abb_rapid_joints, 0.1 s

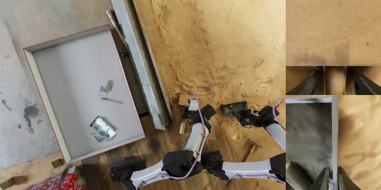R joints -52 131 70 -26 3 35, 229 -534 28, 0 -8 -100, -100 -5 1, 10. L joints -56 153 112 -43 -2 -40, 291 -184 17, 10 -7 -99, -27 -96 4, 42. Camera 475 166 904, -6 -7 -100, -9 -99 8
T_ROB_R: MoveAbsJ [-51.7,130.8,70.0,-25.6,3.0,35.2], vmax, fine, tool0;
T_ROB_R: g_MoveTo 10.4;
T_ROB_L: MoveAbsJ [-55.8,153.2,112.2,-42.7,-2.3,-39.9], vmax, fine, tool0;
T_ROB_L: g_MoveTo 42.4;

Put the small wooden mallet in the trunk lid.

T_ROB_R: MoveAbsJ [-51.7,130.8,69.5,-26.4,3.0,35.2], vmax, fine, tool0;
T_ROB_R: g_MoveTo 0.0;
T_ROB_L: MoveAbsJ [-55.8,152.8,111.4,-42.3,-2.2,-39.9], vmax, fine, tool0;
T_ROB_L: g_MoveTo 0.0;
